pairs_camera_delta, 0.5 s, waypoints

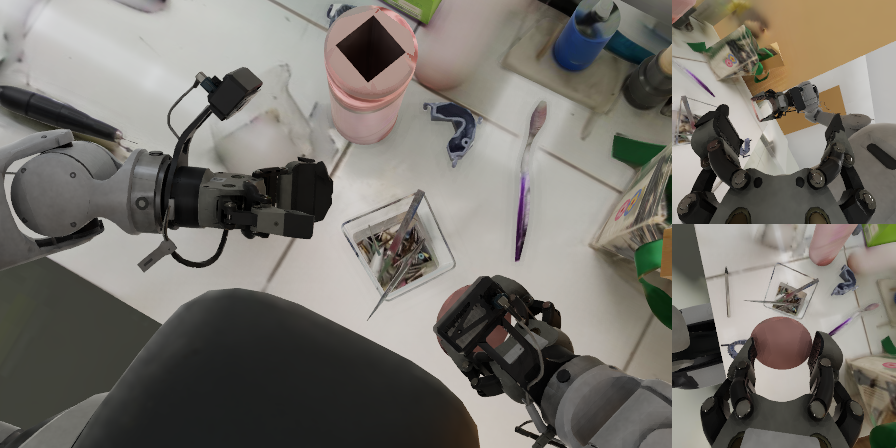R 140 95 1047, -49 -38 78, 68 -73 8, 74. L -9 -14 948, 99 8 -10, -12 24 -96, 115. Camera 1183, 0 -16 -99

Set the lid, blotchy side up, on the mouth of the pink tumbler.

R: position x=-33 y=-19 z=-50 rotation rx=+12.1 ry=-11.7 rz=+4.5 grip=-14 | L: position x=+6 y=+10 z=-7 rotation rx=-6.1 ry=+3.5 rz=+4.3 grip=-1
